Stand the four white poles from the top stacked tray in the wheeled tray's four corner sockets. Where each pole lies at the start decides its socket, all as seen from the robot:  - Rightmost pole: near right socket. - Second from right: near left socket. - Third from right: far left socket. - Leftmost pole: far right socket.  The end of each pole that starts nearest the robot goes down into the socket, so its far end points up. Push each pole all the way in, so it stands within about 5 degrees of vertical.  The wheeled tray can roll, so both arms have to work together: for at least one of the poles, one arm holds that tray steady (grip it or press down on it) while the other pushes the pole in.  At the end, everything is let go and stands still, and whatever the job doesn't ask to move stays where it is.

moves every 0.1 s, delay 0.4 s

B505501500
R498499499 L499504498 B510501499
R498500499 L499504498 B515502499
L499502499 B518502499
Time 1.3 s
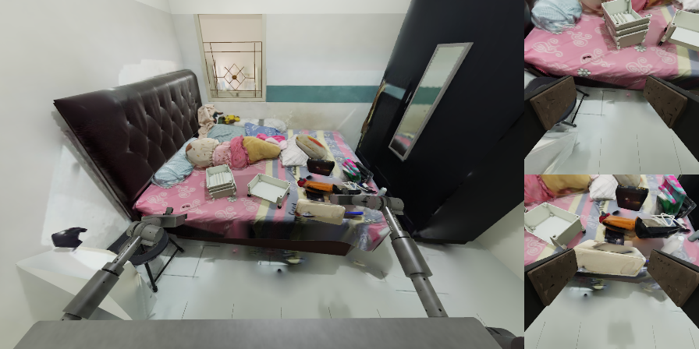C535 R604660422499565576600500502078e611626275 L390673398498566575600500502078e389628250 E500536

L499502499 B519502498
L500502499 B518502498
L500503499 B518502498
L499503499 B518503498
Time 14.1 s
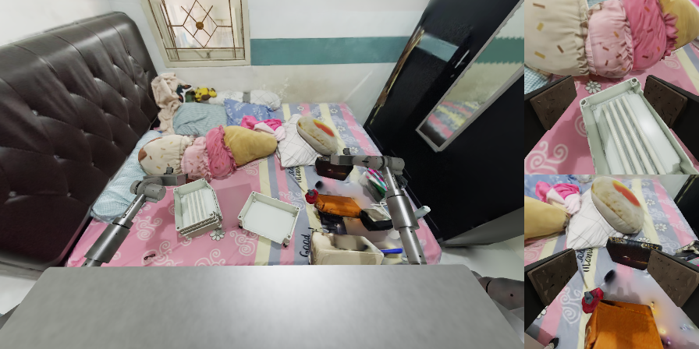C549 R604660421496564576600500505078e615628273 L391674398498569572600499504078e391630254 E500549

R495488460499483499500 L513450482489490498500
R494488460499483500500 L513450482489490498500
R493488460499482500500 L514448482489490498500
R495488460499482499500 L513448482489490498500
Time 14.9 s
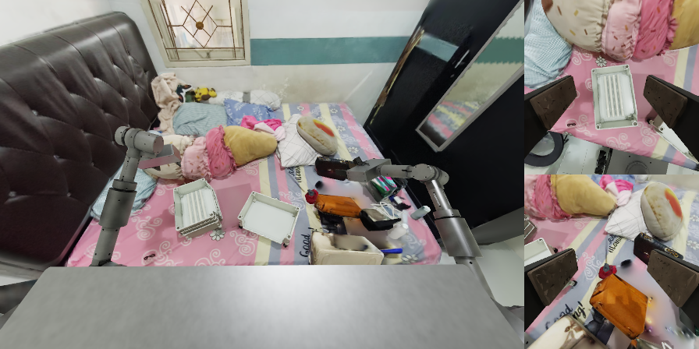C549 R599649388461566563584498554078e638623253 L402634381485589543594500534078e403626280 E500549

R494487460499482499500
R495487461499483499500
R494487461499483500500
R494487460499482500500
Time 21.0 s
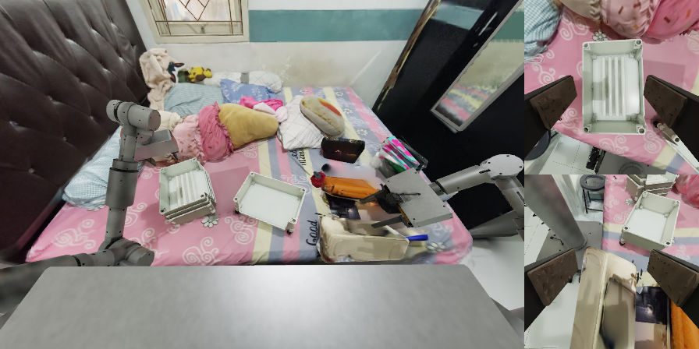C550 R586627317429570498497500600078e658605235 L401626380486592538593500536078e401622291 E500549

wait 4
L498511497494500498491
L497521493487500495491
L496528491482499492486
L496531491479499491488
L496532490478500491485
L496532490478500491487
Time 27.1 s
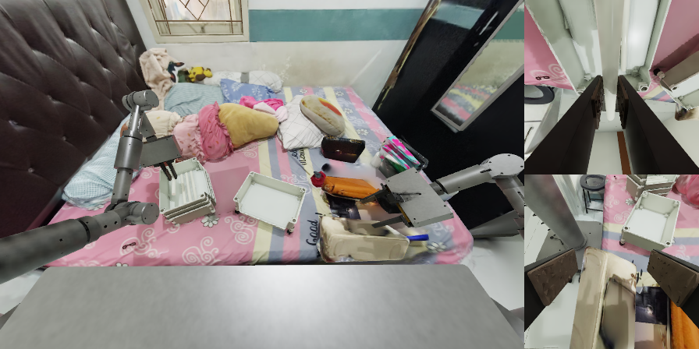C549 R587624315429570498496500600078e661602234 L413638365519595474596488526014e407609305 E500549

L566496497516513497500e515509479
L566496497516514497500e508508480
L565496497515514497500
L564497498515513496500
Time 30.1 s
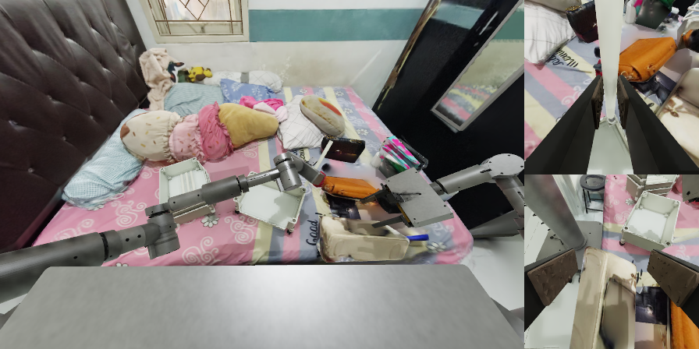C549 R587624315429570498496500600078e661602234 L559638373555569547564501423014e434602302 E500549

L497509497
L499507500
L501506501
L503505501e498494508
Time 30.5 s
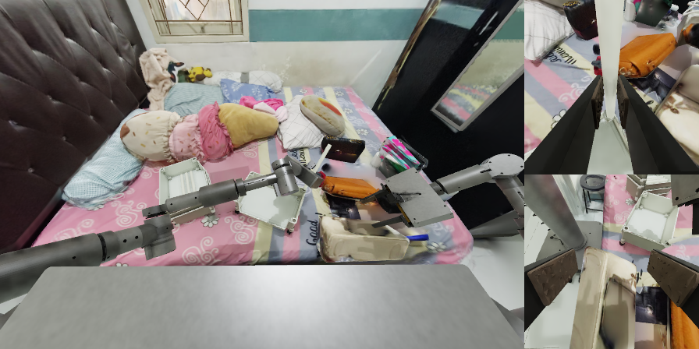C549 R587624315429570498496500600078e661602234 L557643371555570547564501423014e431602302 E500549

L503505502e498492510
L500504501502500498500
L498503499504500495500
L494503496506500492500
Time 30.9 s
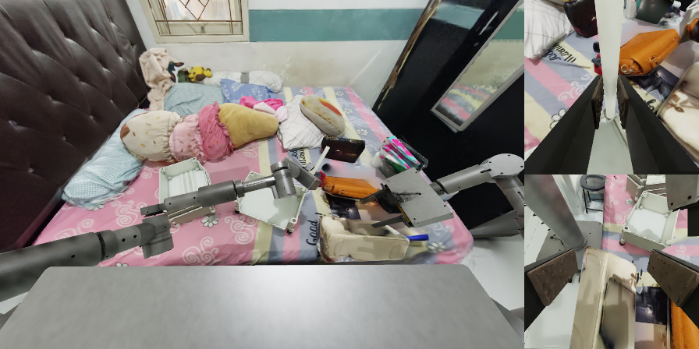C549 R587624315429570498496500600078e661602234 L558644370556569546564500423014e430602303 E500549

L491503494508500490500e473521485
L490504494509500490500e473522482
L490504494509500490500
L490503494509500489500
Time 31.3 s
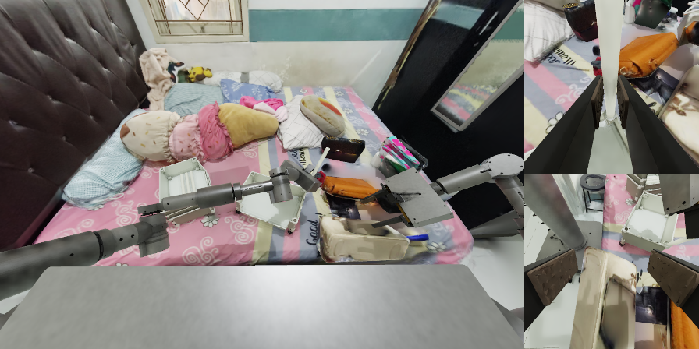C549 R587624315429570498496500600078e661602234 L557645370560562550564500423014e425605302 E500549

L489504493509500489500
L492505495505500494500
L497503498
hold
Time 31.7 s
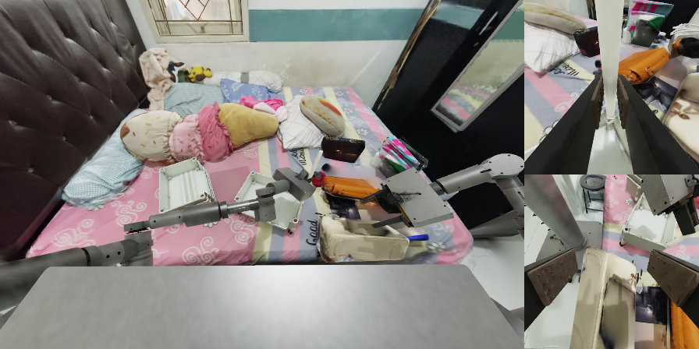C549 R587624315429570498496500600078e661602234 L554645368569543558564501423014e416613293 E500549

hold
hold
L499502499
L497504498
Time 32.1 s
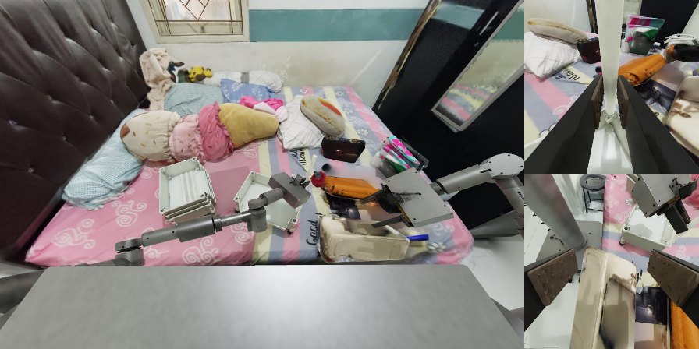C549 R587624315429570498496500600078e661602234 L552646366572537559564500423014e413618285 E500549

L498507498
L499510499
L499511500
L500510500e500500502
L500506500e499499504
hold
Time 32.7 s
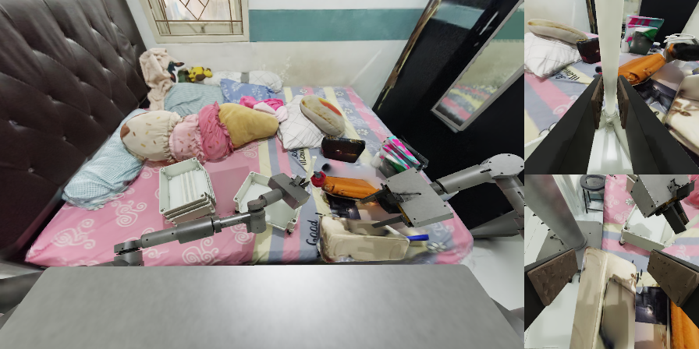C549 R587624315429570498496500600078e661602234 L551648366572537559564501423014e413619284 E500549

hold
hold
L500500500500500500507
hold
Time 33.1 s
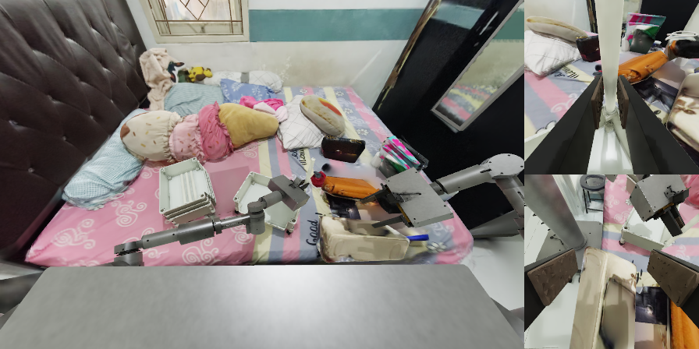C549 R587624315429570498496500600078e661602234 L551650366572536559564500423014e413619283 E500549

L498499498500500501514
L495498496500500501510
L481494485
L469490475
R499501501499501500500 L461492478496498500500
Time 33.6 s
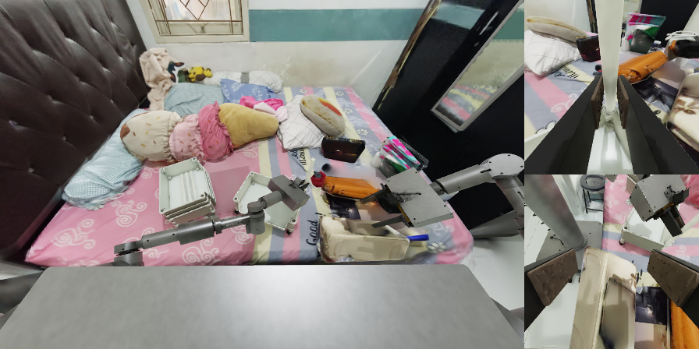C549 R587624315429570498496500600078e661602234 L551650366571537559564500423023e411619283 E500549

R498501501499502500500 L456496484492496501500
R489504505497512498495 L446499495486492504500
R481508508494522496495 L438501504480489505500
R478509507494524495494 L436501507478488505500
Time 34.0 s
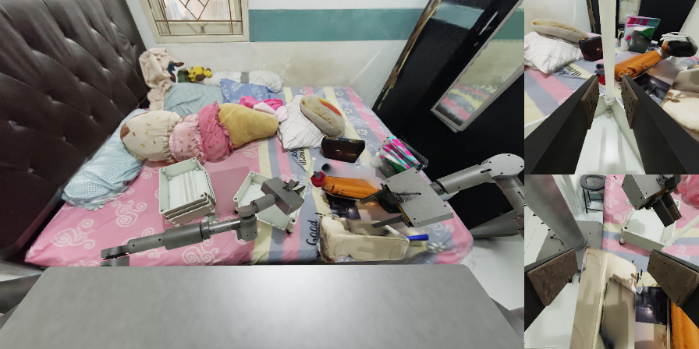C549 R587624315429570498497500600078e660603234 L540646358571538559564499423024e401620281 E500549

R479509507494523495495 L437499508479488505500
R478508508495523496494 L436499509479488505500
R478508508494523496495 L437499508478488505500e485495505
R479509508494523495495 L437498508478488505500e490496505
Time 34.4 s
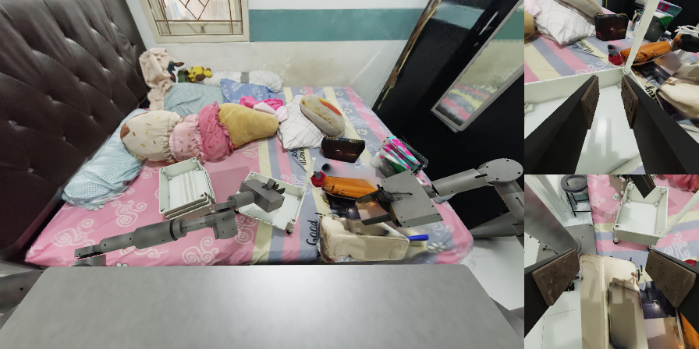C549 R581626318434574511524507597070e657605231 L515646357559558555575484436024e386618283 E500549

R479508509494523495500 L437498507478487505500
R479508509495523495494 L438498507478488505500
R478508509495523495495 L438497507478488505500
R478508508494523496495 L438496508479488504500
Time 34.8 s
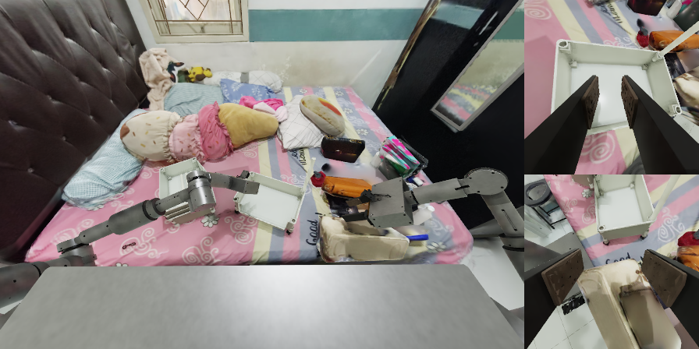C549 R571631322448581527562514577062e648611232 L484645360543581539588471462024e377614287 E500549

R478507509495524496500 L439496507479488504500
R477506509495524496494 L438496508478488505500e494489517
R478506510494523495495 L438496508478488505500e495487518
R477507508494522495494 L439496508478487504500
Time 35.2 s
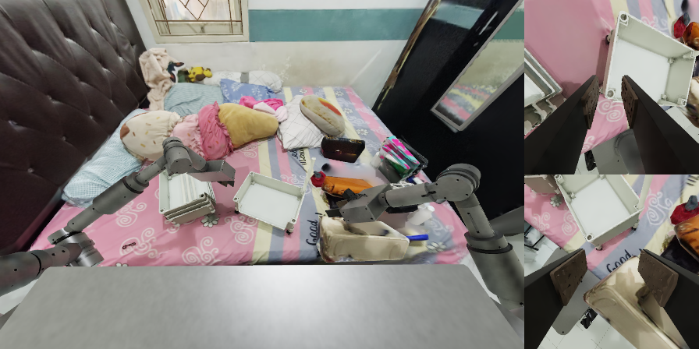C549 R563634324463587534584516552054e636619240 L461644362533592520594469485024e373611293 E500549

R476507508495523496500 L439497507478488505500
R476507507494523496495 L440496507479489505500
R477506508494523496500 L439497507479488505500
R477506508494523496495 L454507506484491503500
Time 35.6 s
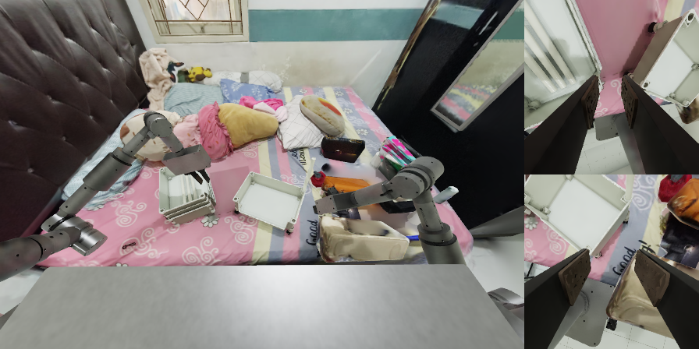C549 R552638328485592535599512512044e613626254 L430643365524596489596478516024e369603301 E500549

R478509507494523495495 L466518505488493502500
R482515506495517497500 L483531502494496501500
R488521507496512498500 L495541501
R496530507498506499500 L500526500
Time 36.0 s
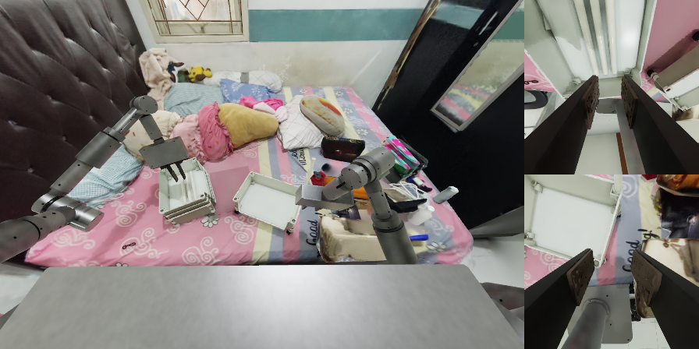C549 R544641331500596529598506480038e596627262 L409643367522592468593490534024e366597307 E500549

R501537507 L500507499
R502522503
R501506500
hold
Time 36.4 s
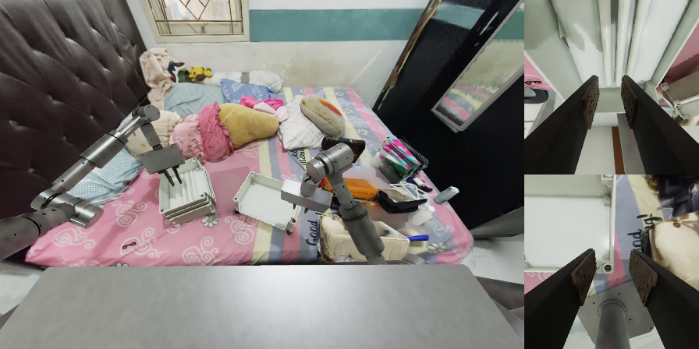C549 R538649334508597524592501461036e586626264 L405656368522590464592493538024e366596308 E500549

hold
R501507501 L499513499
R502514503 L499525499
R503519503 L499534499499499501500
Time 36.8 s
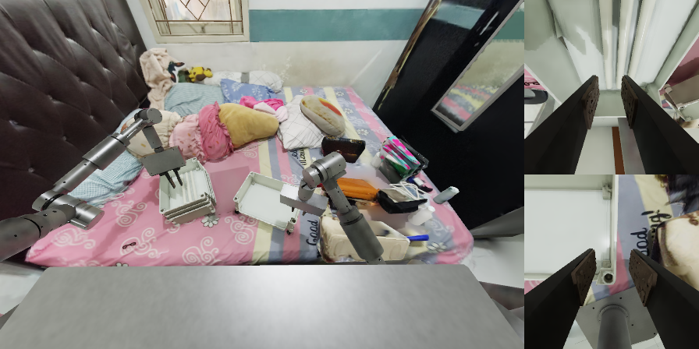C549 R539655334509597523592500461036e588626261 L405656368522591464592493538024e367597308 E500549

R503520503 L500539499
R502518503 L499529498
R502516503 L498518498
R501516503 L498514499
R501516502 L498511499
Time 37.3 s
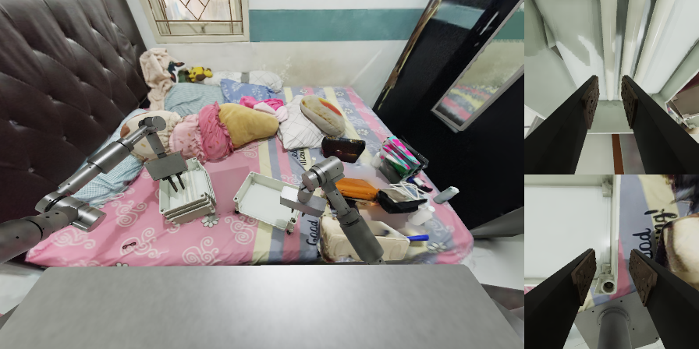C549 R540663336509597523592501461036e590627259 L404670368522590464592493539024e369598307 E500549

R501509501 L499506499
R501502500 L500502500
hold
hold
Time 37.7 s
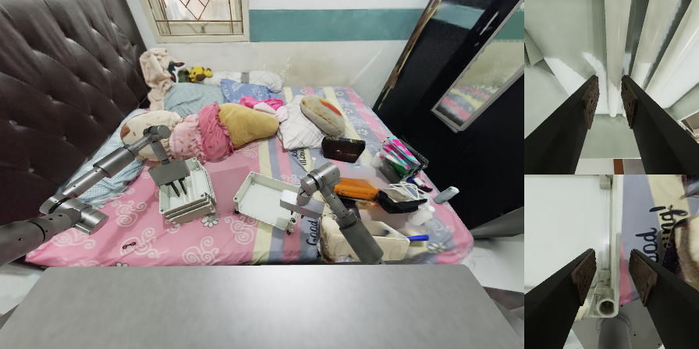C549 R541669337509597523592501461036e591627258 L403675368522590464592493539024e370599307 E500549

hold
hold
R500501500500500500494 L500501500500499500494
R500501500500500500494 L500501500500499500494
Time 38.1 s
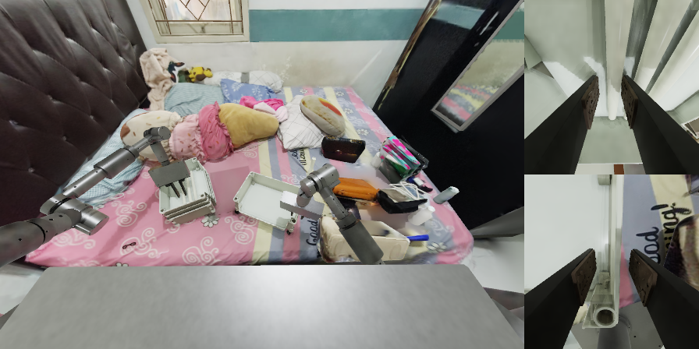C549 R541669337509597523592501461036e591627257 L403676368522590463592493539024e370599307 E500549

R500501500500500500488 L500500500500500500489
R500500500500500500488 L500500500500500500489
R500500500500500500488 L501501500500500500492
R500501500500500499489 L501501500500500500495
R500501500500500500493 L500500500500500500495
R500501500500500500494 L500500499500500500504
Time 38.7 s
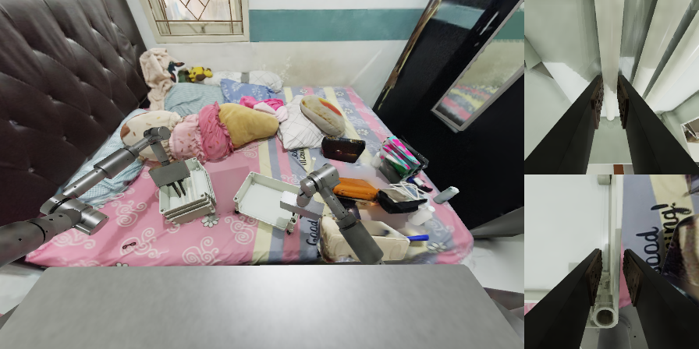C549 R541669337509597523592501461019e591627257 L403676368522590464592493539014e370599307 E500549

R500501500500501500495 L500501499
R500500500500500500495
R500500500500500500504
hold
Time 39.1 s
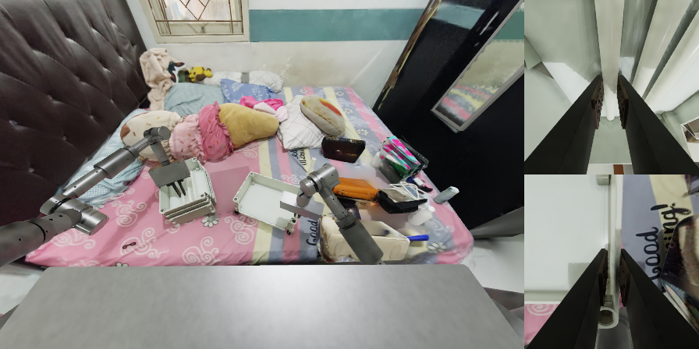C549 R541669337509597523592500461010e591627257 L403676368522590464592493539014e370599307 E500549

hold
hold
L500482501
L499463500
